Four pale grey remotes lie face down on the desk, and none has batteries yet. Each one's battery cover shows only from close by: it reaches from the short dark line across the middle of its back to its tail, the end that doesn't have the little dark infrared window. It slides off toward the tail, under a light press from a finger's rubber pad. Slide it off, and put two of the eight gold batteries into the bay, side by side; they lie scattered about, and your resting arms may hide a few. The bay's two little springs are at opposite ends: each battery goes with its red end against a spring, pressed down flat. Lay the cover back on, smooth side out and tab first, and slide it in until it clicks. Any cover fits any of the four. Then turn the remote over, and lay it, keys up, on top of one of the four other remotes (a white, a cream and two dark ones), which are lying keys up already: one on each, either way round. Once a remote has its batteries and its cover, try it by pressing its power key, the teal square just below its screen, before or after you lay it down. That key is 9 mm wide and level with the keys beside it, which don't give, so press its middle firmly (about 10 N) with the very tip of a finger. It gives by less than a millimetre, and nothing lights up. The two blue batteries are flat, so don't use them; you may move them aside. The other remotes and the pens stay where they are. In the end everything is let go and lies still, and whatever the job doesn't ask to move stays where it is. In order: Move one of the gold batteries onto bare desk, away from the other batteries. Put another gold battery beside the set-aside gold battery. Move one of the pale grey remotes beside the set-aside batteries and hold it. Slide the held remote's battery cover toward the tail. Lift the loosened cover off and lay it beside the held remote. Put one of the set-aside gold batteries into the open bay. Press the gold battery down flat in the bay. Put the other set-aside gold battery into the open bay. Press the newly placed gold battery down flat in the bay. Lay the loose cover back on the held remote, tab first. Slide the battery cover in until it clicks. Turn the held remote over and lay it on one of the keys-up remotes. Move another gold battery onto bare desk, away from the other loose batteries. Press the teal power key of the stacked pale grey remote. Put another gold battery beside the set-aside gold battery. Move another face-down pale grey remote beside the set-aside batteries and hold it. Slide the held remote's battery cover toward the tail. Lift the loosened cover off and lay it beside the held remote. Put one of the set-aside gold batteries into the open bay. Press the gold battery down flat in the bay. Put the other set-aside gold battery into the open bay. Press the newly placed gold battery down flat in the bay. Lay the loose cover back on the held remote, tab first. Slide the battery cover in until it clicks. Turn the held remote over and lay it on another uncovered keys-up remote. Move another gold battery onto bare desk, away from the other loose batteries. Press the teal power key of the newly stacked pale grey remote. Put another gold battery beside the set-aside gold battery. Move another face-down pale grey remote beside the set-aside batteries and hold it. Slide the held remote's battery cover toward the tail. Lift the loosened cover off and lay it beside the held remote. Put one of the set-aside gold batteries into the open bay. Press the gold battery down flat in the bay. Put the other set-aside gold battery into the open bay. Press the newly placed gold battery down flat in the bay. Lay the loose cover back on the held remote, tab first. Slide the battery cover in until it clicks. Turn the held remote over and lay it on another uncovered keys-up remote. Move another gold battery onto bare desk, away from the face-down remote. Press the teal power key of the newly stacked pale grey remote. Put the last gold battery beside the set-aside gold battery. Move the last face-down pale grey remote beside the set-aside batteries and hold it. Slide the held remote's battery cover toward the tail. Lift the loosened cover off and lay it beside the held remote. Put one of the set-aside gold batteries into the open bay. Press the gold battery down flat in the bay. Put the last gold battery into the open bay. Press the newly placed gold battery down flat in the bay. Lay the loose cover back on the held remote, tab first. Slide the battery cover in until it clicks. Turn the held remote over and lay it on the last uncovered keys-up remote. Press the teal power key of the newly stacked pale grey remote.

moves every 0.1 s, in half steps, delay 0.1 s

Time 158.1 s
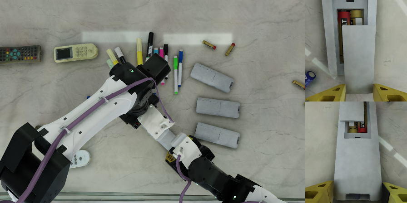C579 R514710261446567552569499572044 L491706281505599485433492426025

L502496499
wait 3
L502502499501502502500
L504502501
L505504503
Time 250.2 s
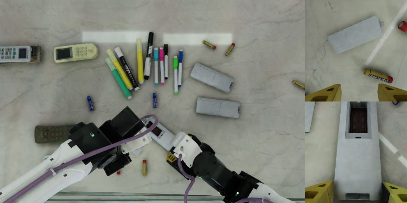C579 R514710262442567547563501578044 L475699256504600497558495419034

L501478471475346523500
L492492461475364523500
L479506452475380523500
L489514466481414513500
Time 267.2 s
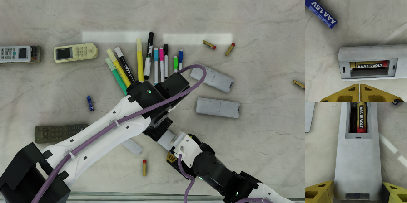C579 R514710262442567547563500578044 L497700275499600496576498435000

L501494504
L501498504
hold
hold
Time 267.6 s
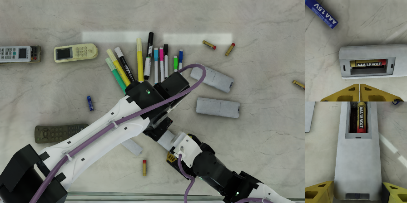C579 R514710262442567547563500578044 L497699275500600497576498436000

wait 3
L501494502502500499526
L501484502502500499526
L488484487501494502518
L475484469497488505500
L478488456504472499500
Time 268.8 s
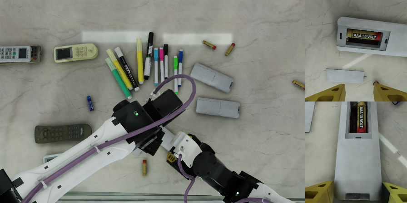C579 R514710262442567547563500578044 L493695265502600503587500451026

L496540398515414494500
L510542413513422495500
L514540428511430495500
L511534462510446497500
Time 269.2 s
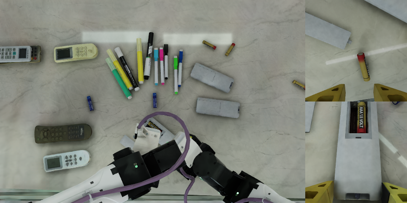C579 R514710262442567547563500578044 L492698247500600509598501482026

L504530484506460500500
L498526499504474501500
L494526502503484503500
L493526504503490503500
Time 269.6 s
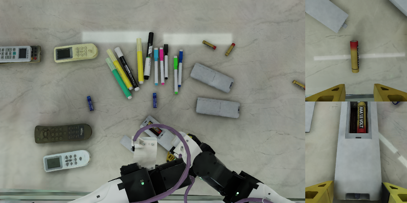C579 R514710262442567547563500578044 L494699243501599511600499499026

L490526503501494504500
L492526502501496504500
L490526503
L492524502
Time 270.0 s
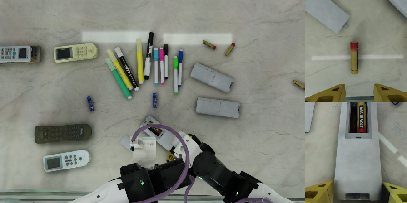C579 R514710262442567547563500578044 L494700243501599512600499502026

L494518502
L496514501
L498508501
hold
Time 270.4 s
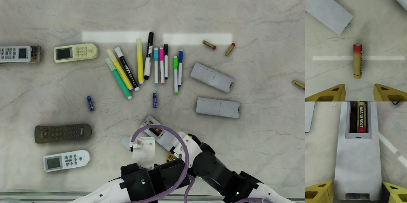C579 R514710262442567547563500578044 L493702244500599512600500502026

hold
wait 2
L500506500
L502512501500502500500
L502526501
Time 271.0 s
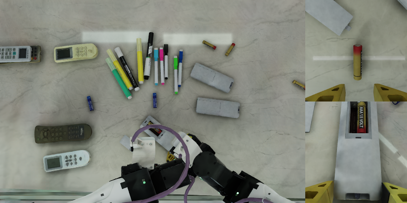C579 R514710262442567547563500578044 L493703244499599512600500502026

L502538501499504498500
L500540500
L500534500500504500500
L504522501
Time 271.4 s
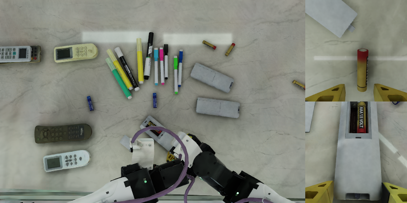C579 R514710262442567547563500578044 L492709243498599512600502502026

L509512502
L506506500
L504502501
hold
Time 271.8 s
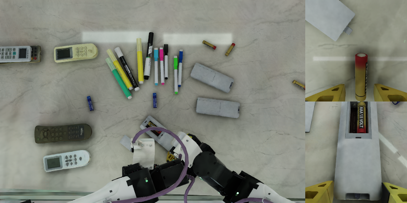C579 R514710262442567547563500578044 L493711243498599512600501502026

hold
hold
hold
L500500500500504500481
L500500500500504500481
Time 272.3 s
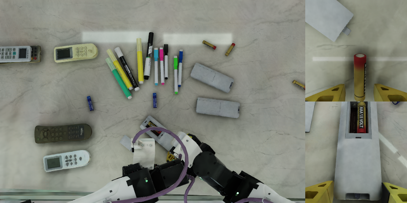C579 R514710262442567547563500578044 L493711243499599512600501502021

L500500500500502500491
hold
hold
hold
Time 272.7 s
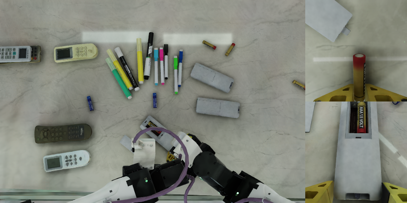C579 R514710262442567547563500578044 L493711243499599512600501501009

L502472501
L503446503501500496500
L493430514495490497500
L484414525489480499500
L479420553477454500500
L472436567463434501500
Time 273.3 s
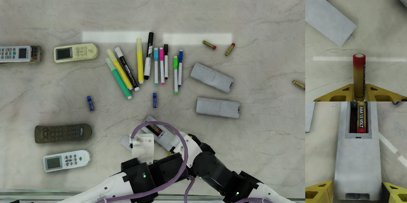C579 R514710262442567547563500578044 L493707246498599512600501504009

L500444579457410493500
L530456575455396485500
L553466552461400483500
L562470531467406484500
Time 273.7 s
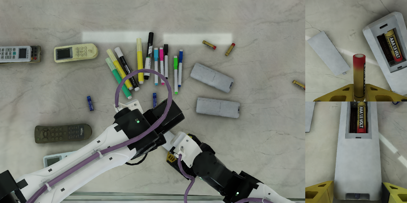C579 R514710262442567547563500578044 L494698266503600499588498547009

L553484515475428484500
L546494511483448484500
L519510495483466492500
L508518490486476495500
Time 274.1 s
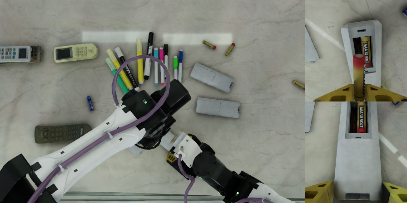C579 R514710262442567547563500578044 L501698270510599493570498571009

L503514489489484497500
L501508489489488497500
L504502493491490496500
L507498494490490494500
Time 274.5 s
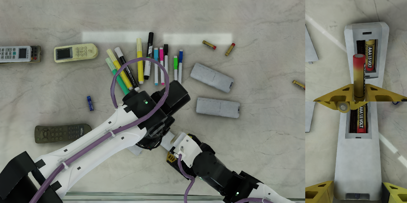C579 R514710262442567547563500578044 L500700269509599492567500574009

L507500494490490494500
L507500494491490496500
L505500495493492496500
L505498497495494497500
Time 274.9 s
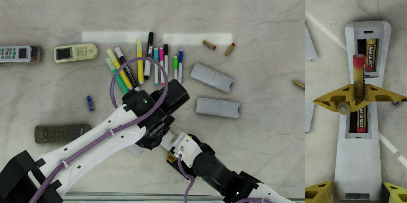C579 R514710262442567547563500578044 L501700269511599490565500576009

L504496499
L502496499
hold
hold
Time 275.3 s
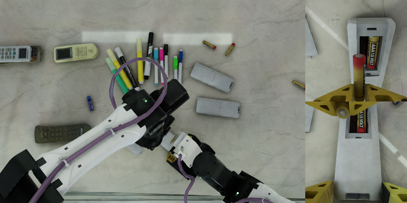C579 R514710262442567547563500578044 L501701268512599488563502578009

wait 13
L501500502
L501504504
L503510505
L506518507
L506526509
L506534509
L504536507
L501536504
